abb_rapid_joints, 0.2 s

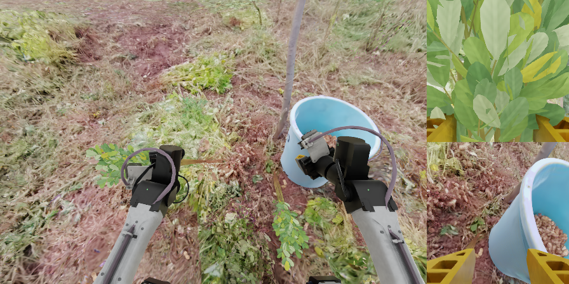R joints -5 63 74 -39 -6 -31, 341 -230 352, 88 10 -47, 32 -85 41, 41. L joints -19 66 69 -38 -34 -99, 342 254 315, 79 38 -48, 52 0 86, 51. Camera -106 78 876, 69 -1 -72, -2 -100 0
T_ROB_R: MoveAbsJ [-4.7,63.1,74.0,-39.4,-5.7,-31.4], vmax, fine, tool0;
T_ROB_R: g_MoveTo 40.6;
T_ROB_L: MoveAbsJ [-19.3,66.3,68.7,-38.3,-34.2,-99.3], vmax, fine, tool0;
T_ROB_L: g_MoveTo 51.4;

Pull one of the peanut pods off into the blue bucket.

T_ROB_R: MoveAbsJ [-4.1,61.7,71.0,-34.1,-7.7,-35.3], vmax, fine, tool0;
T_ROB_R: g_MoveTo 39.6;
T_ROB_L: MoveAbsJ [-25.5,68.9,72.5,-35.1,-42.8,-102.7], vmax, fine, tool0;
T_ROB_L: g_MoveTo 11.5;
